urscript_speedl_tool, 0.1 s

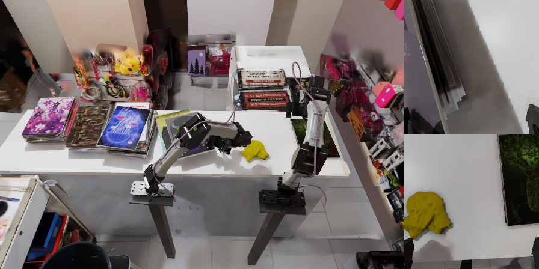R 439 863 838, 2 88 48, 100 2 -7, 90. L 64 1122 864, -48 74 47, 82 57 -6, 90. Camera 1178, 0 77 64, 100 0 0

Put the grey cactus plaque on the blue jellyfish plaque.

speedl(in_tool([0.000, 0.000, 0.000, 0.00, 0.00, 0.00]), a=5) # right
rq_move(0) # right
speedl(in_tool([-0.049, -0.022, -0.040, 0.17, 0.39, 1.02]), a=5) # left
rq_move(0) # left
